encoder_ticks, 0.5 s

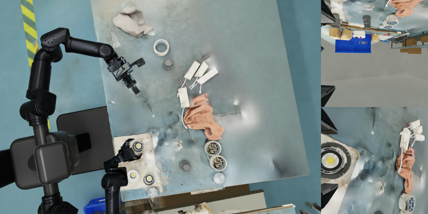R joints -37 -50 75 -131 -87 22 -66, 362 -64 91, 66 22 -72, 31 -95 0, 90. L joints -28 72 -41 -94 151 48 -16, 452 208 294, 42 -91 1, 0 1 100, 106. Camera 536 85 1464, 1 4 -100, 98 -20 0
1632,1477,2902,554,1061,2301,1292,90,1725,2872,1586,975,3769,2596,1863,106

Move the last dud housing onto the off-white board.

1558,1436,2844,527,947,2351,1290,107,1725,2872,1586,975,3769,2596,1863,106
